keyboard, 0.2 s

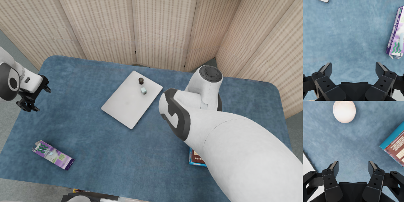R 146 758 305, -8 100 2, 52 6 -85, 58. L -470 695 341, 0 100 0, -29 0 -96, 85. Camera 897, 0 90 44, 100 0 0

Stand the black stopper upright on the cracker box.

R> a40 f1 w41 q4 x1
